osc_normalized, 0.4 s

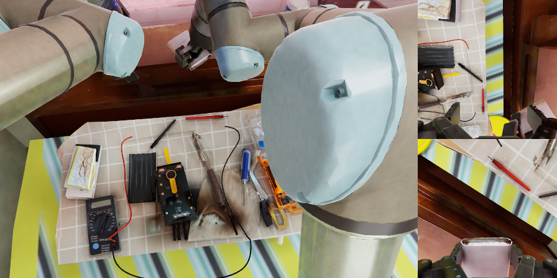R 615 -35 111, 21 15 -97, -58 81 0, 65. L 530 99 224, 0 -28 -96, 100 0 0, 87. Camera 70 -3 840, 41 -6 -91, -7 -100 3

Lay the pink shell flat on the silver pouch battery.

[-0.127, 0.103, 0.112, -0.002, 0.006, 0.460, 0.43, 0.000, 0.000, 0.000, 0.000, 0.000, 0.000, -1.00]
